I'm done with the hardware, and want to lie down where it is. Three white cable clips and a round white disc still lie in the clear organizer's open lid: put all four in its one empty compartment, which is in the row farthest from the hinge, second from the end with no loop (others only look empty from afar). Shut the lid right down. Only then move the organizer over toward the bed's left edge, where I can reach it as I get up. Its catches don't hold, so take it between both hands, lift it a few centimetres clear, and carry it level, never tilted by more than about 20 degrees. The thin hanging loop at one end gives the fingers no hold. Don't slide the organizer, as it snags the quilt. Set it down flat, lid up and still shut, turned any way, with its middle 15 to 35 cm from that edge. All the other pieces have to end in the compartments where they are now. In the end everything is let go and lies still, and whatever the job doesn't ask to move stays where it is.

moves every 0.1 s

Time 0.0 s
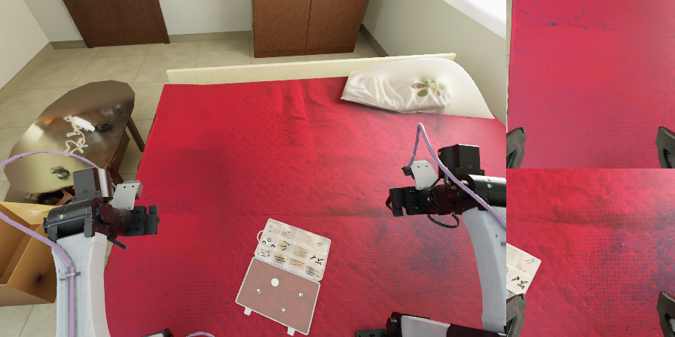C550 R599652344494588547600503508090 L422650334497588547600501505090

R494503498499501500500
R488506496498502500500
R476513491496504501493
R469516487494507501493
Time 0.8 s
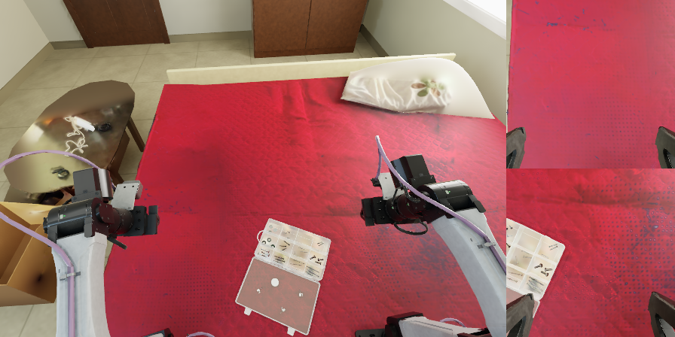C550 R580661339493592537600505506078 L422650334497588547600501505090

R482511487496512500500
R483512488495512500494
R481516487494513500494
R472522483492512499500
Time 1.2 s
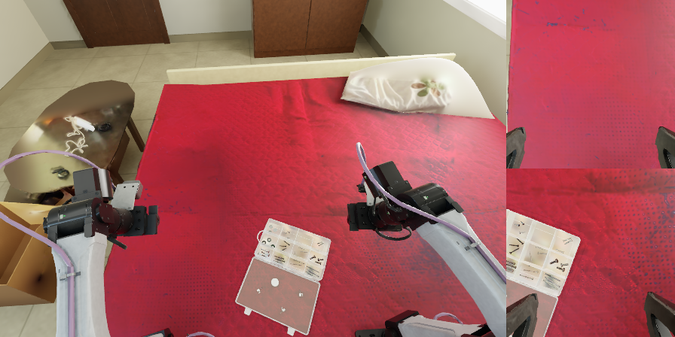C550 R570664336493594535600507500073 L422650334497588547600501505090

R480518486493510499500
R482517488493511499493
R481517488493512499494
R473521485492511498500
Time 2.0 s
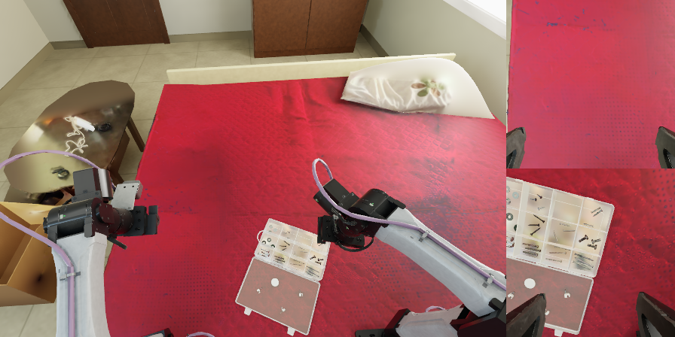C550 R551674329495597523599508487061 L422650334497588547600501505090

R480516489494509498500
R479514490495510499493
R475513489495510500493
R467516488494509500500
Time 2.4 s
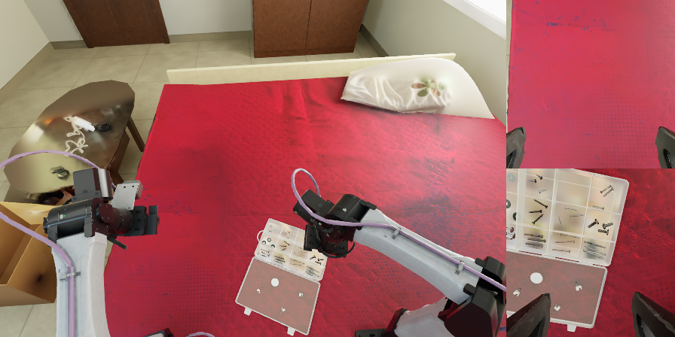C550 R542681325498599517598505481055 L422650334497588547600501505090

R474511491495507501500
R474510491495508501494
R472510489495509502494
R465514488493510501500
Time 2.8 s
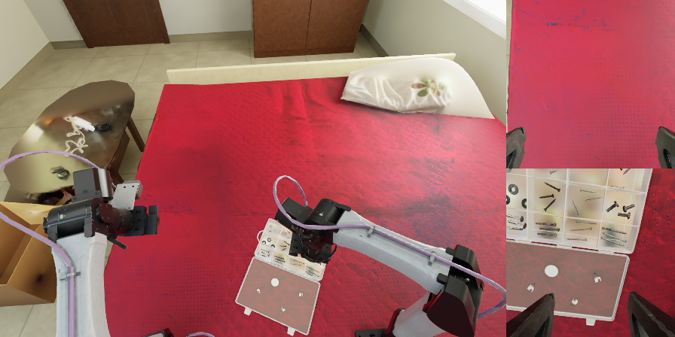C550 R533685322498599512597505475050 L422650334497588547600501505090

R473512489494507501500
R475514490494508501494
R474516489494508501494
R468521488493508501500
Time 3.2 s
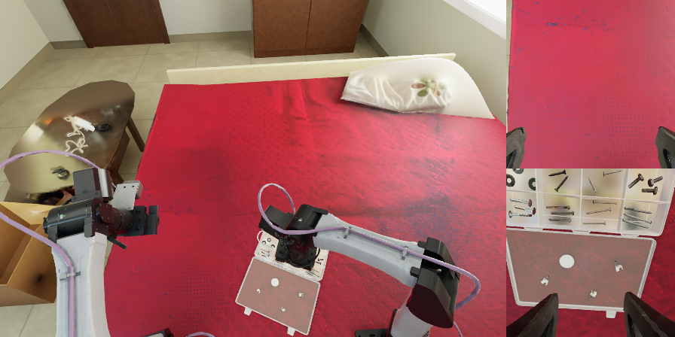C550 R523691319497600506595505469044 L422650334497588547600501505090

R475517489494506500500
R481521491495506500500
R483525492496506500500
R482533492496506500500
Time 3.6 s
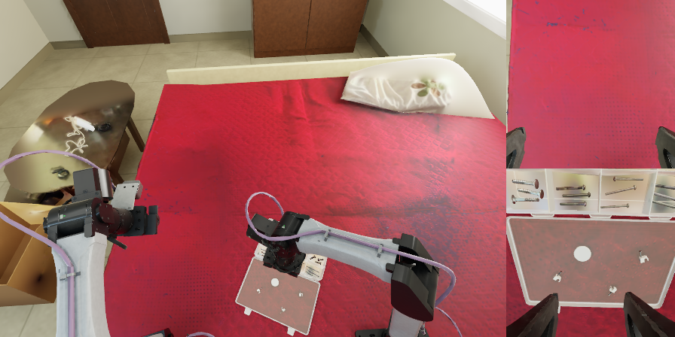C550 R515698317495600502594505465044 L422650334497588547600501505090

R487529492496504499500
R494530493497503498500
R499527496498503498500
R501528496498502498500
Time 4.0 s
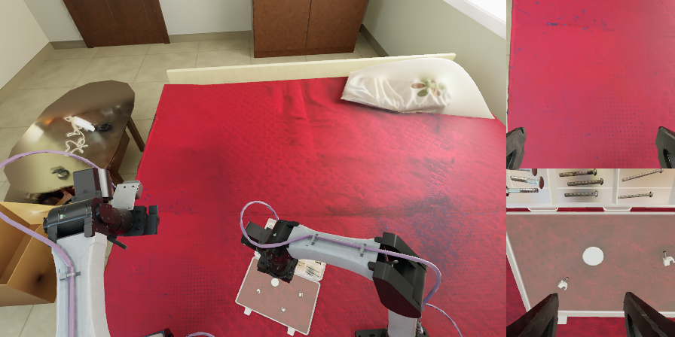C550 R512707316494600501593506463044 L422650334497588547600501505090

R502527495498501497500
R502523496498501497500
R502519496498501497500
R503513496498501497500
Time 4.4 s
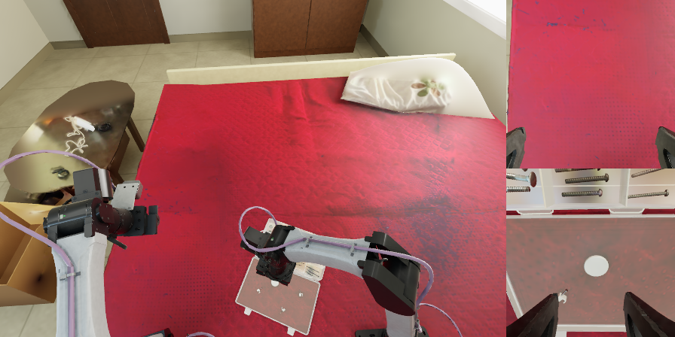C550 R511712316494600501592506462044 L422650334497588547600501505090

R505512495498501497500
R506513495498501496500
R507514494498500496500
R507515494497500496500
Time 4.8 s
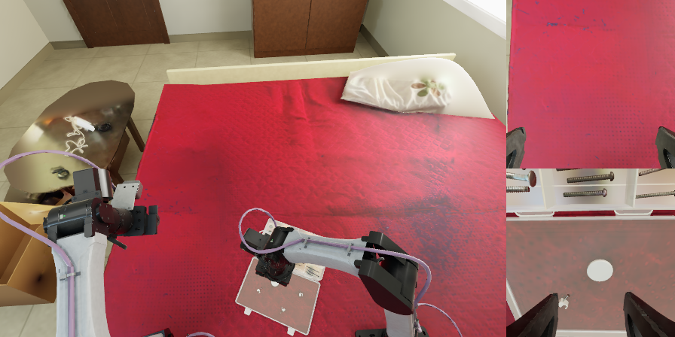C550 R511715316493600501592507462044 L422650334497588547600501505090

R508515494497500496500
R508512495498500496500
R508509495498500496500
R508507495498500496500
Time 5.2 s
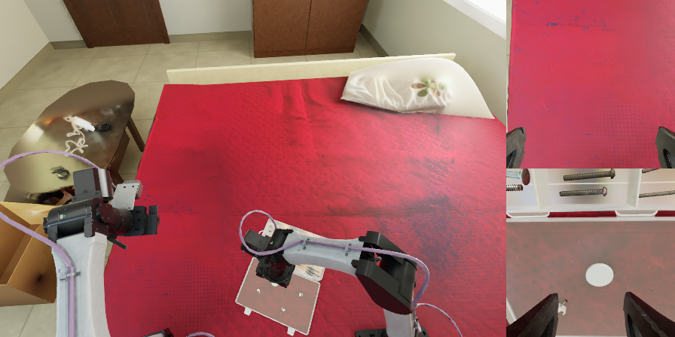C550 R511717316493600501592507462044 L422650334497588547600501505090

R508506495498500495500
R508506495498500495500
R509506495498500495500
R508505495498500495500
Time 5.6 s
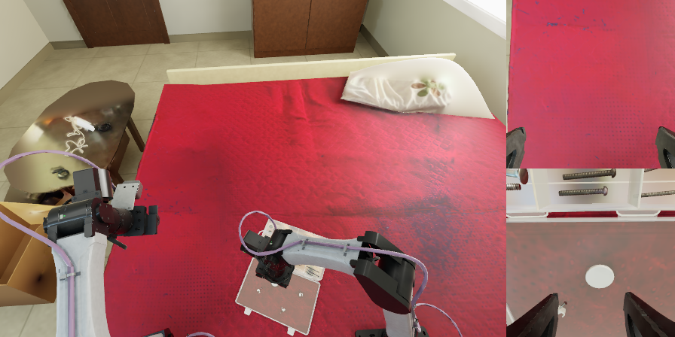C550 R511717316493600500592506462044 L422650334497588547600501505090

R508503496498500496500
R507501497498500497500
R505500498
R503500499
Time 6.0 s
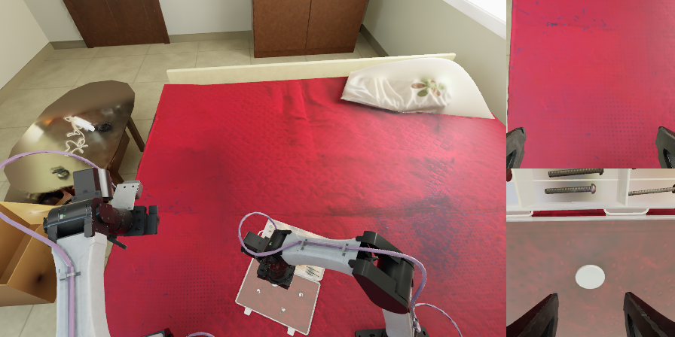C550 R512718315496600499592503462044 L422650334497588547600501505090

hold
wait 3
R498504500
R497508500
R497514501
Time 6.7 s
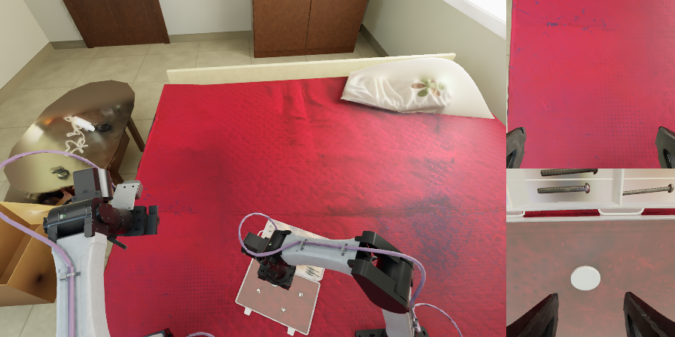C550 R513719314498600498592501462044 L422650334497588547600501505090

R496518502
R494516503
R492512504502500503500
R493507503502500503500
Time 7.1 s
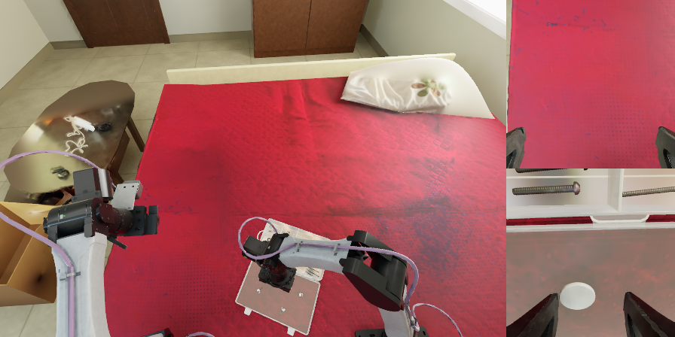C550 R514724314499600497592499462044 L422650334497588547600501505090

R494506503501501502500
R495504503
R495503503
R495503503
R495503502
R495503502
R495503502
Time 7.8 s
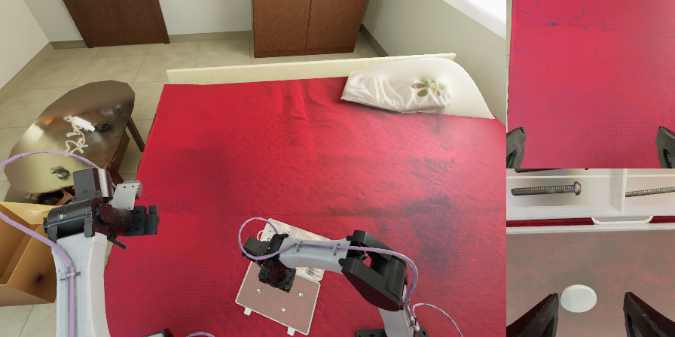C550 R514724314499600497592500462044 L422650334497588547600501505090

R495503503
R495503503
R495503503
R495502502
R495503502501500502473
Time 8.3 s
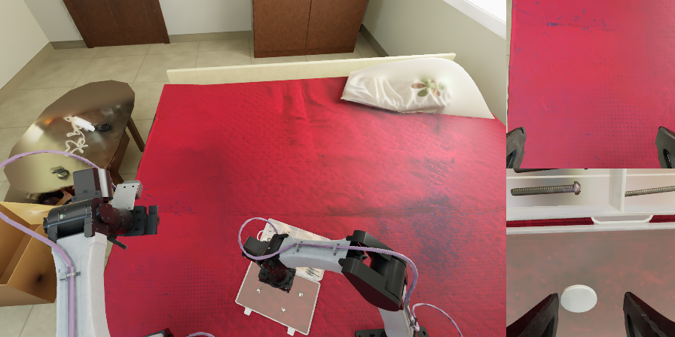C550 R513725314498600498592501461038 L422650334497588547600501505090

R495502502501499502473
R500502501501499499485
R505502499500500498494
R505502499500500498494
R505502499500500498494
R503496499500500498504
R502490500500500499500
R502481500
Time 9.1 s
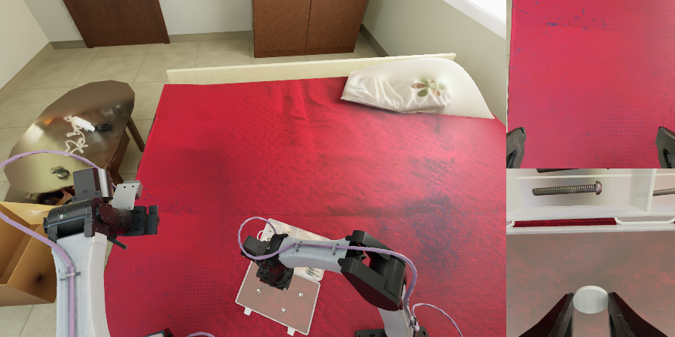C550 R512725315496600498592503461023 L422650334497588547600501505090

R502472500
R501469501
R499467502
R499471502
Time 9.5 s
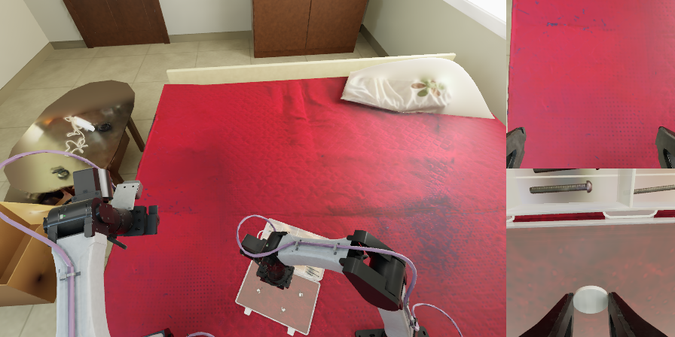C550 R513722314499600496592499461023 L422650334497588547600501505090

R499475502502500503500
R497476503503500503500
R495476504503499504500
R495476504503500504500
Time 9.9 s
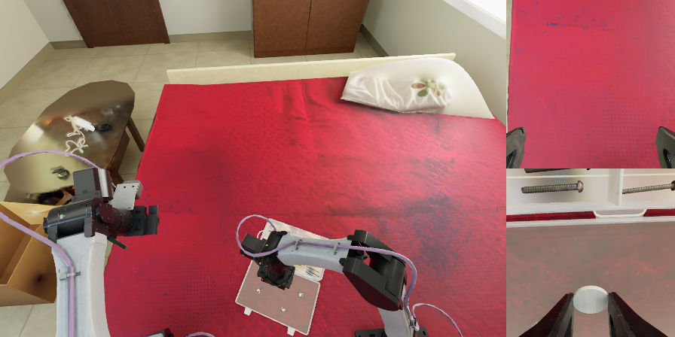C550 R513721314501600496592497461023 L422650334497588547600501505090

R495477504503500505500
R495479503503499505500
R496483503503499504500
R498491502
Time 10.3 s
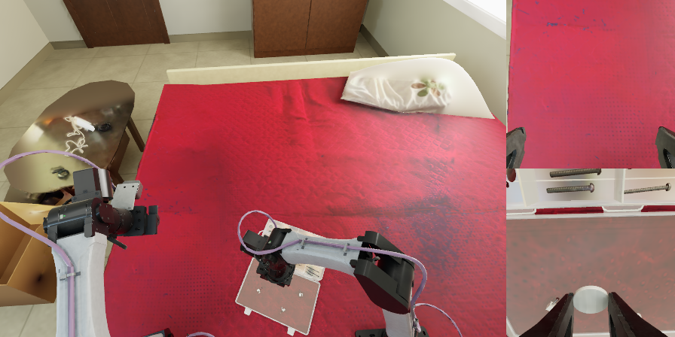C550 R512716315496600499592503461023 L422650334497588547600501505090

hold
R501503499
R501503499
R500503499
R500503499
R500502499
R500502499
R500502500
R501502500
R501502500
R505502506
R510501511
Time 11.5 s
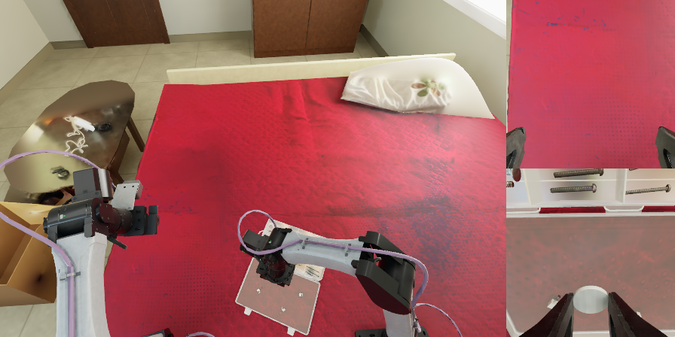C550 R512715315497600499593503462023 L422650334497588547600501505090

R519500521
R526499531
R527496535
R525493535
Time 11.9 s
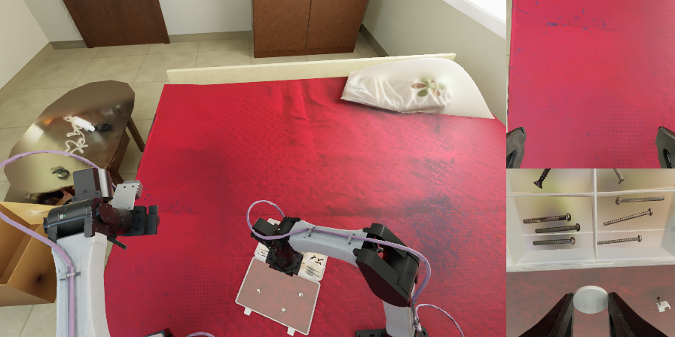C550 R520717323498600498592500460023 L422650334497588547600501505090

R524491535
R526491535
R520492526
R520492527
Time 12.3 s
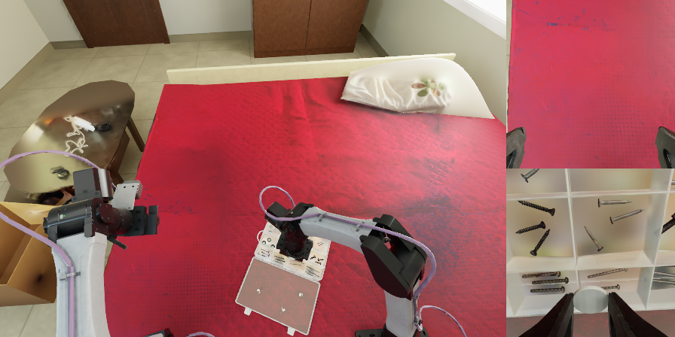C550 R528716333498600498592501460023 L422650334497588547600501505090

R520491529
R524490534
R519490529
R519497527
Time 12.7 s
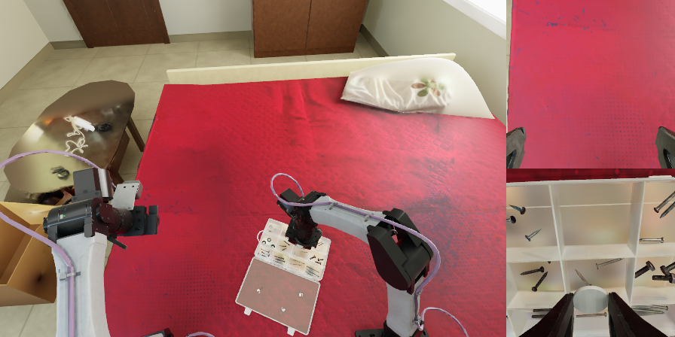C550 R536715343496600499592503460023 L422650334497588547600501505090

R518504524
R518508524
R514509521
R507514514
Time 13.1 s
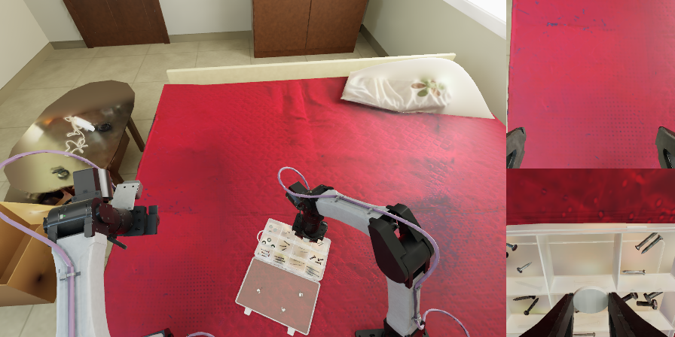C550 R541716348497600499592502461023 L422650334497588547600501505090

R500516509
R498518508
R499518507
R500518505
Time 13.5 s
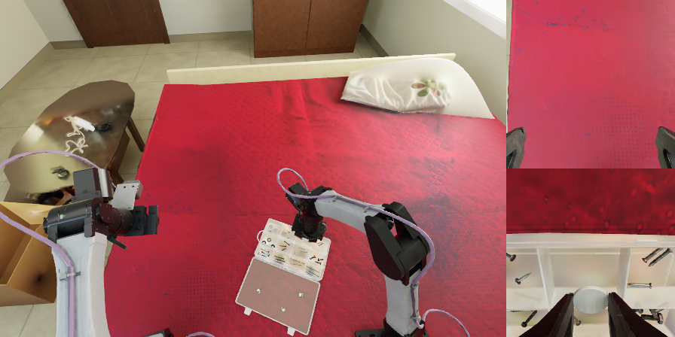C550 R541719349496600499593503463023 L422650334497588547600501505090

R501516504
R500515505
R499515506
R499515507
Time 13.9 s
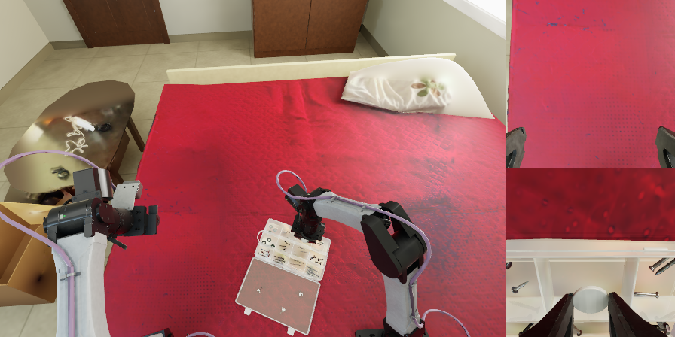C550 R541722350496600499593503463023 L422650334497588547600501505090

R499513507
R499510507
R499507507
R499505507
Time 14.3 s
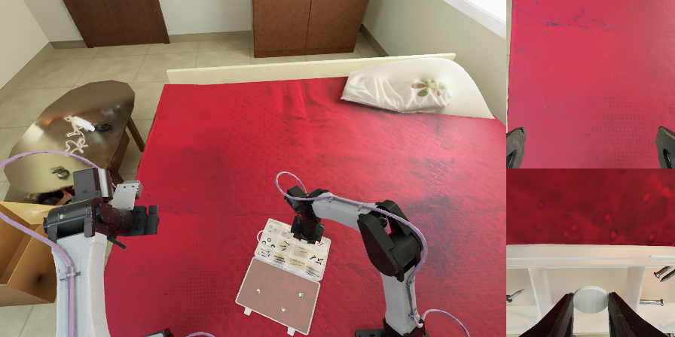C550 R540723350497600498593502463023 L422650334497588547600501505090

R499505506
R500505506
R499504505
R499501505
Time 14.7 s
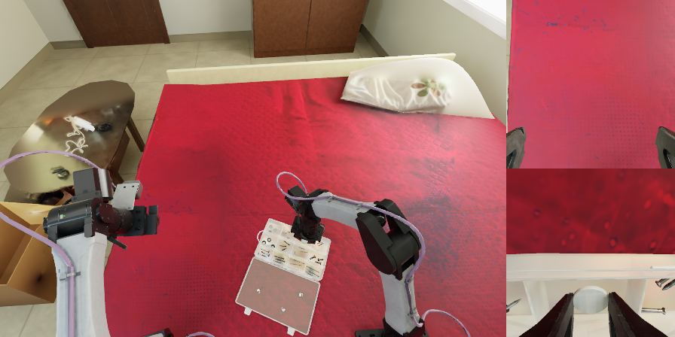C550 R541725351497600498593502462023 L422650334497588547600501505090

R498499503
R498499501
hold
hold
hold
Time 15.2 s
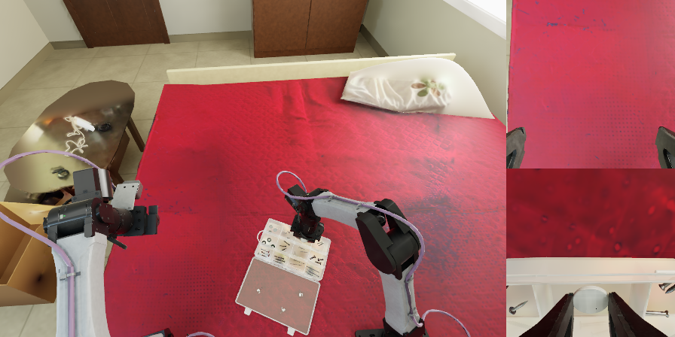C550 R541725352496600499592503462023 L422650334497588547600501505090

R499500499499500500514
R499500499499500500508
hold
R500500498
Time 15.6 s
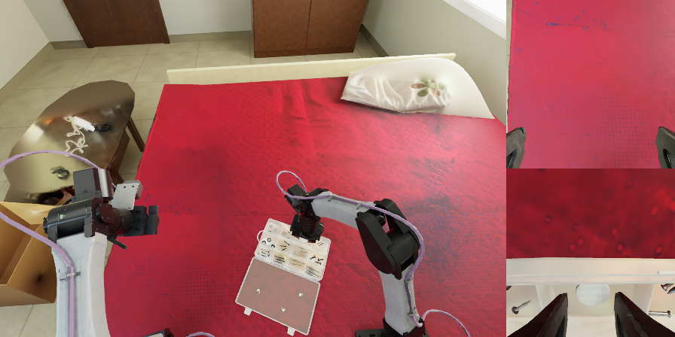C550 R540725352496600499592504462031 L422650334497588547600501505090

R501500498
R501500498
R501500498
R501493498
R501486498
R501471499
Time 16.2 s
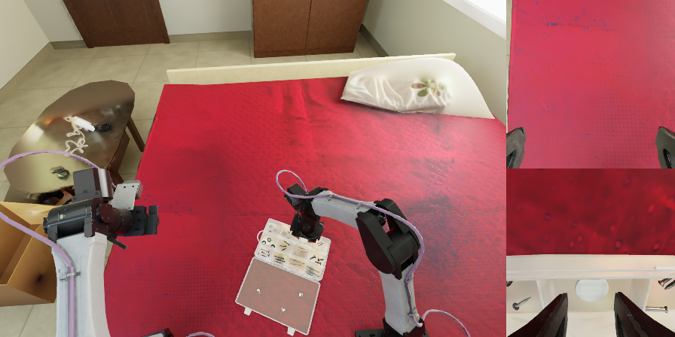C550 R540723352496600498592503462031 L422650334497588547600501505090

R501457499
R498452485501498500500
R496450471501496501500
R496462457501494500500
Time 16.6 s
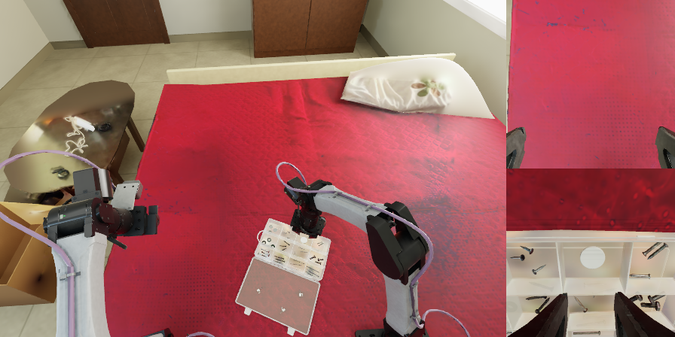C550 R539712350496600499593504464031 L422650334497588547600501505090

R494477449500493500500
R496491446499493499500
R498496463499496499500
R496495467501497501500
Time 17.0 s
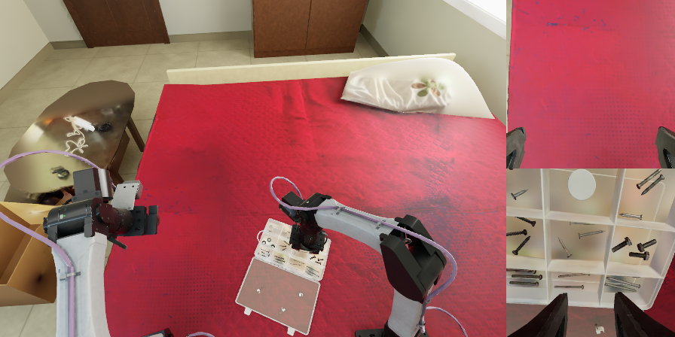C550 R537710334498600496596501473031 L422650334497588547600501505090

R494493466502496502500
R493493458502495502500
R492492469503496503500
R491493470504497503500
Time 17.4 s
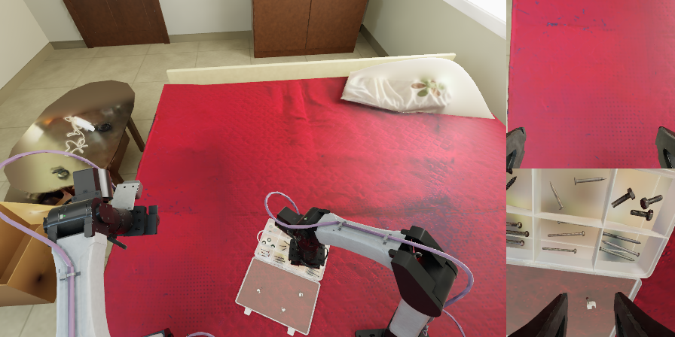C550 R535709322499600495598500480031 L422650334497588547600501505090

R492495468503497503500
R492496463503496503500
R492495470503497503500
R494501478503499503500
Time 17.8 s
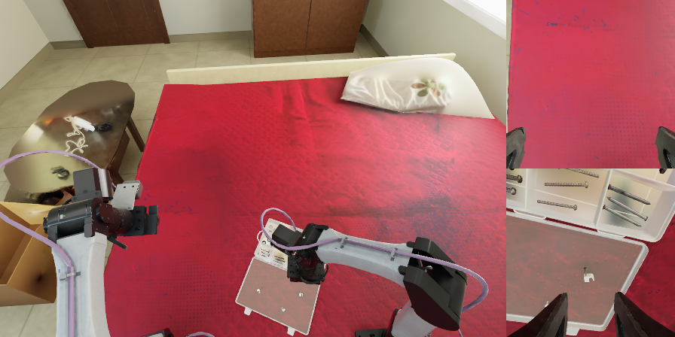C550 R533709311500600495599500487031 L422650334497588547600501505090

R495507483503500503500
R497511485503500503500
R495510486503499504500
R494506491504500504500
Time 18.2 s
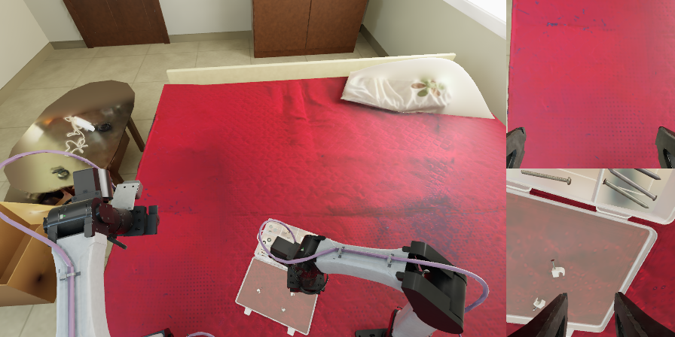C550 R533713306501600495599498489031 L422650334497588547600501505090

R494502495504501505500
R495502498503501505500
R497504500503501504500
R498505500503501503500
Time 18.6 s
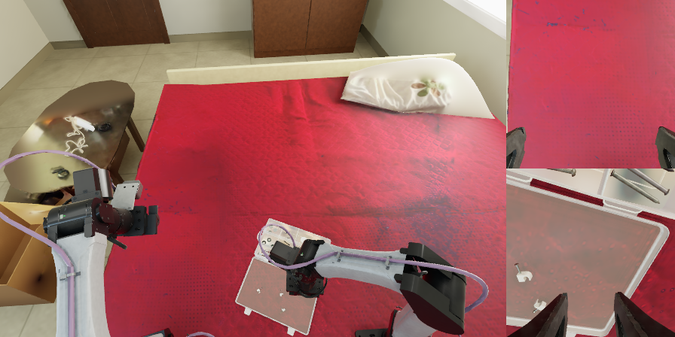C550 R532715305499600496599500489031 L422650334497588547600501505090

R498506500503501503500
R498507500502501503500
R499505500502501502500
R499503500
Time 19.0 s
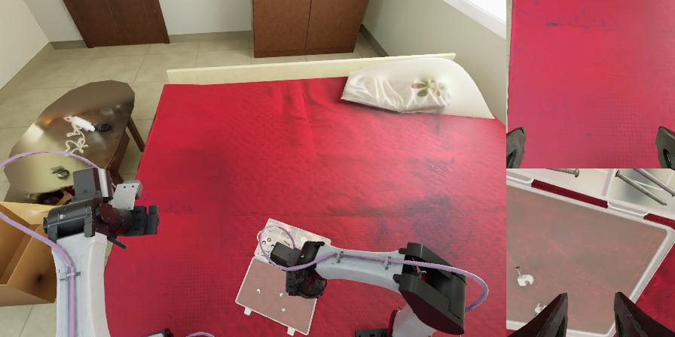C550 R532716305498600496599502489031 L422650334497588547600501505090

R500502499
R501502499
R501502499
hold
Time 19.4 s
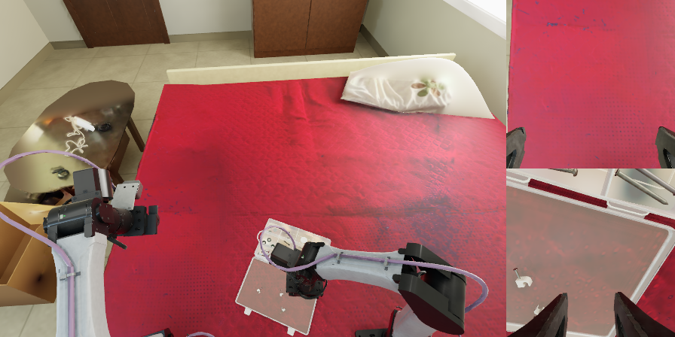C550 R532717305498600497599502488031 L422650334497588547600501505090

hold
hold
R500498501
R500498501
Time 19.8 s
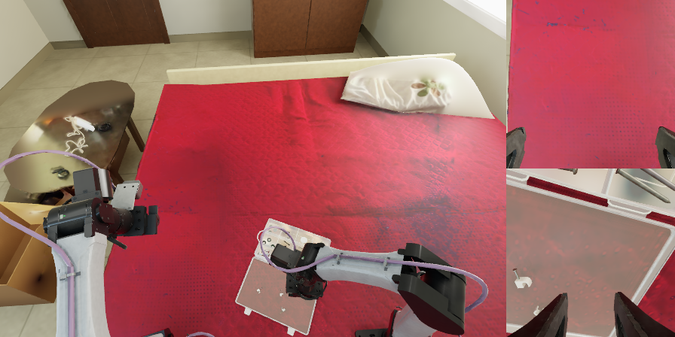C550 R532718305497600497599502488031 L422650334497588547600501505090

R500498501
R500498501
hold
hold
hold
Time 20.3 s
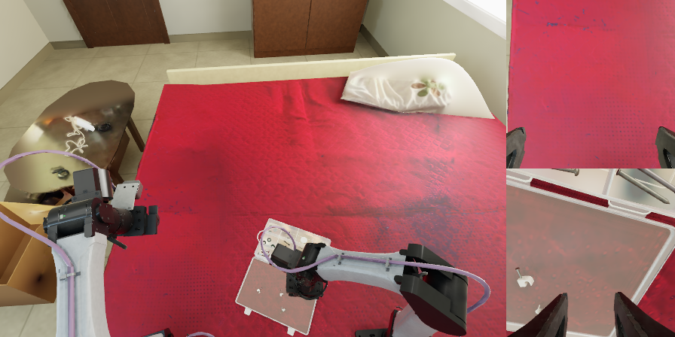C550 R532717305497600498599503488031 L422650334497588547600501505090

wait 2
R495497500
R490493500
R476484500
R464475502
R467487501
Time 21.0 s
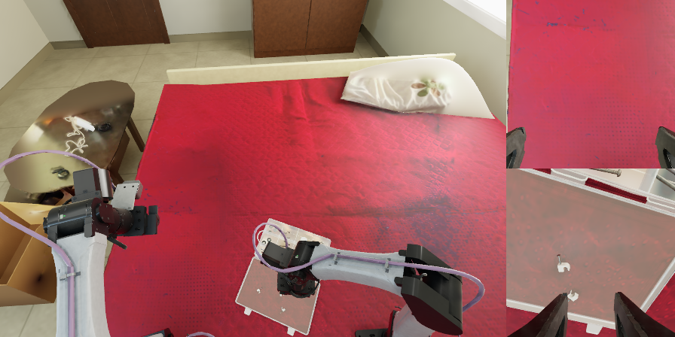C550 R522711306492600500599508490031 L422650334497588547600501505090

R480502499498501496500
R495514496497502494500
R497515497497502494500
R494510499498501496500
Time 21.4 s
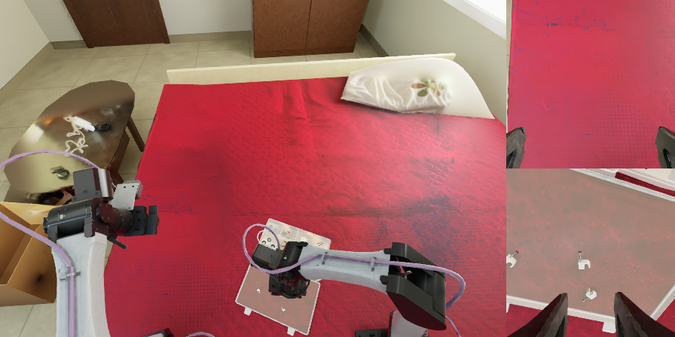C550 R519713305495600499599505489031 L422650334497588547600501505090

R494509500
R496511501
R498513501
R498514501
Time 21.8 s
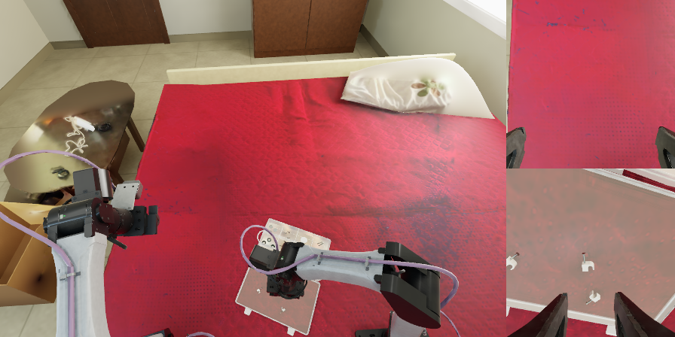C550 R518714305495600499599504489031 L422650334497588547600501505090

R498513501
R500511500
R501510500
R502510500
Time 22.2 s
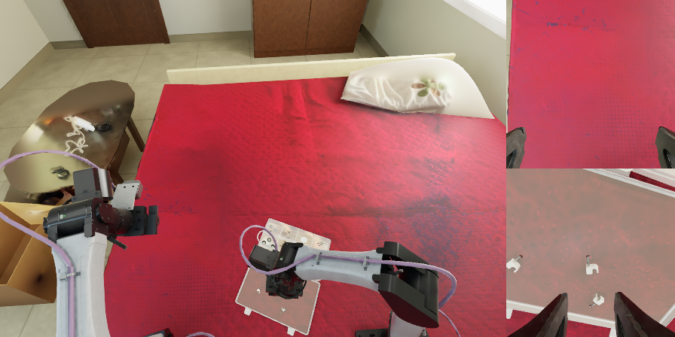C550 R517715305495600499599505489031 L422650334497588547600501505090

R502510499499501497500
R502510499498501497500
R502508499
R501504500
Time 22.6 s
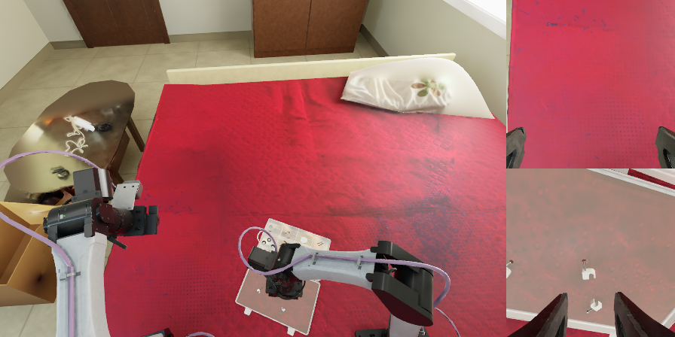C550 R517717305497600498599502488031 L422650334497588547600501505090

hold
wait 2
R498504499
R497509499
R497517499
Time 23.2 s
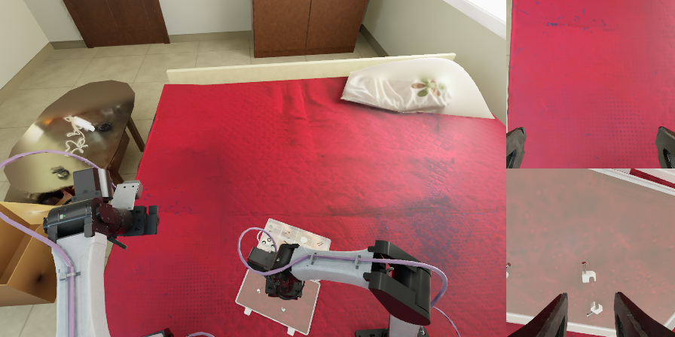C550 R517719305498600498599502488031 L422650334497588547600501505090

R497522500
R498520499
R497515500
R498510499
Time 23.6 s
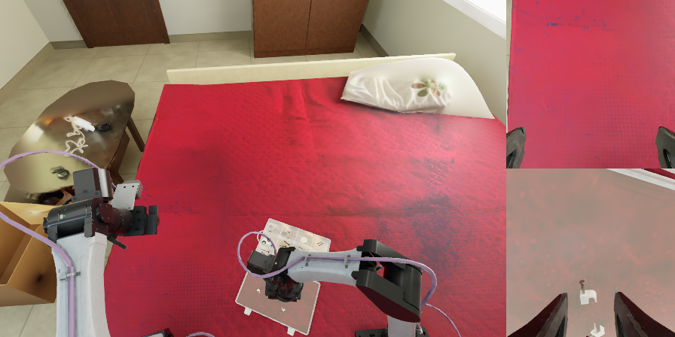C550 R517724305498600497599501488031 L422650334497588547600501505090

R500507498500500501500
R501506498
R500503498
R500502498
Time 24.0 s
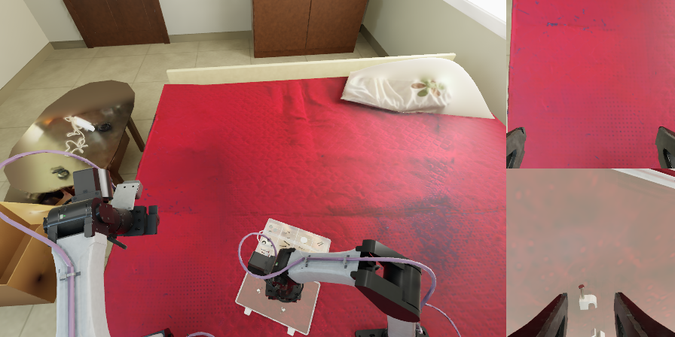C550 R518725305498600498599502487031 L422650334497588547600501505090

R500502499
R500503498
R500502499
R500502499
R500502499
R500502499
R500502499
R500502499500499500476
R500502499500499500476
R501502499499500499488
